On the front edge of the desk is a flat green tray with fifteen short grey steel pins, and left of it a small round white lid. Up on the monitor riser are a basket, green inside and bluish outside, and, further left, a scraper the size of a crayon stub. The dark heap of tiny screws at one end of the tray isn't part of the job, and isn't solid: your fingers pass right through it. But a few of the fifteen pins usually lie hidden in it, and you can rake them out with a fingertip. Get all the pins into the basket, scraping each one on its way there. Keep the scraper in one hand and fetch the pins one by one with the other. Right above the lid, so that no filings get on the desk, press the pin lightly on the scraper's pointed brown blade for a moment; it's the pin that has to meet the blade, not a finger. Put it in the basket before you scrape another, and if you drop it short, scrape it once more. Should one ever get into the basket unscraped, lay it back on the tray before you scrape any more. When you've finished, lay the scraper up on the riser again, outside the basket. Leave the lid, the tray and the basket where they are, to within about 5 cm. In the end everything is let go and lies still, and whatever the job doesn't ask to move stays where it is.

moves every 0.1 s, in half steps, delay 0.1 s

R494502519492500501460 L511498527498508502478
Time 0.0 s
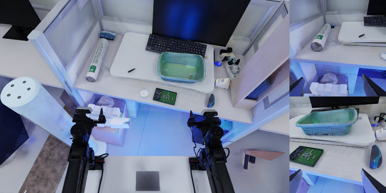C559 R576700347494522597599510504088 L433697348506518598600495495088

R486504538486500501460 L524496556494516503478
R483490552488502503460 L532478573500520504487
R488478541496502504468 L524464558509516505500
R484484540494502503481 L526468556509516505500
R474496543488502501492 L531480563503520506500
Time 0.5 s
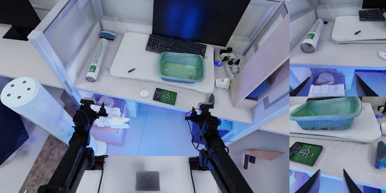C559 R573703355495536593599510502027 L437698361516526595599496485067

R471500547486502501500 L536482573501524506500
R481492534494502503500 L525480550504518504500
R477498530492502503500 L527486549502518504500
R465504536486502501500 L532492559498520504500
R460508540484502500500 L537492571499522506500
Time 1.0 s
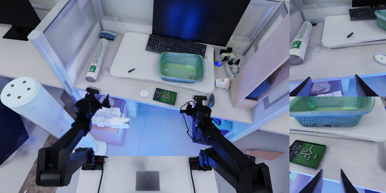C559 R566706363495548588600510500025 L444698375529531591596497470067

R476504525490504499500 L527490544500516504500
R472510521488504499500 L527494544500516504500
R460516524484504498500 L534500555497520506500
R451520527482502498500 L539504564495524507500
R448524523479502496500 L541506564495526507500
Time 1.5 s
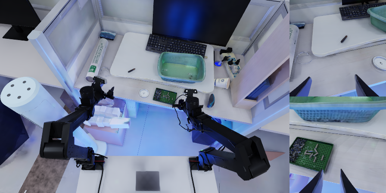C559 R557709370497559581600507499025 L450698389540534585590500457067

R444526520479504494500 L541508562495526507500
R445528516479504494500 L540508560495526507500
R444530508481504494500 L540512558495526507500
R440532504481504492500 L540514558492526505500
R440532502481504492500 L540514554492526505500
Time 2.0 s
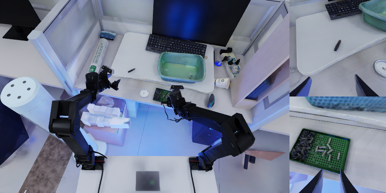C559 R542717374501572570600501498025 L459701405553541574581500441067

R468518499487504495500 L540516554493526507500
R494504497496504496500 L540518552493526507500
R504496500 L537518544494524505500
R504496502 L527512525496516502500
R502496502 L522508520496514502500
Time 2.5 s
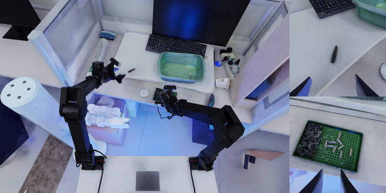C559 R538720373504575566600498497025 L466706418562547562571500429067

R502496502 L522506522498514502500
R502496500 L520506520498514502500
R502496500 L520506514496512502500
R502496502 L515502513498512502500
R502496502 L515500509498510500500
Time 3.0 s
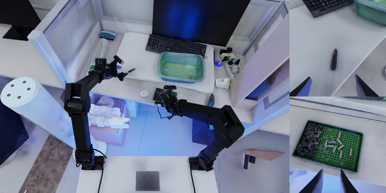C559 R538720373504575566600498497025 L469708423566550557565500424067

R502496500 L513502507498510500500
R502496500 L513500509500508500500
R502496502 L515500509500508500500
R502496502 L513498505500508500500
R502496502 L510496499500506498500
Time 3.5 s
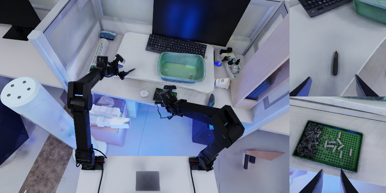C559 R538720373504575566600498497025 L471710426567551553562499422067

R502496500 L506494497
R502496502 L506494497
R502496500 L506494497
L504492498
L504492498
L504492498
L504492498
L504492498
L504494500
